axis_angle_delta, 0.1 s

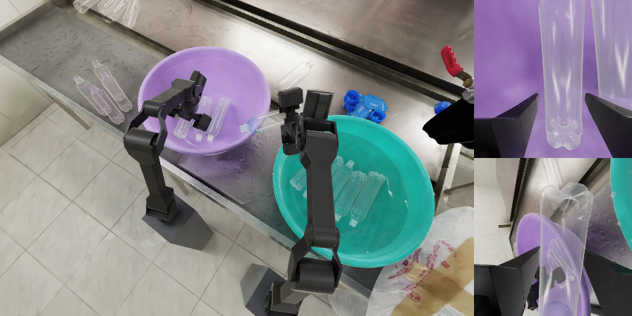R 429 64 260, 49 59 -64, -39 -51 -77, 49. L 316 415 55, -5 34 -94, 29 -90 -34, 60. Camera 21 -53 840, 34 23 -91, 59 -81 1

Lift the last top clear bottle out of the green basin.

right position: -1.6 10.6 1.9; rotation: 0.06 -0.65 0.76 21.7; gripper: 4.4
left position: 0.0 0.0 0.0; gripper: 6.0
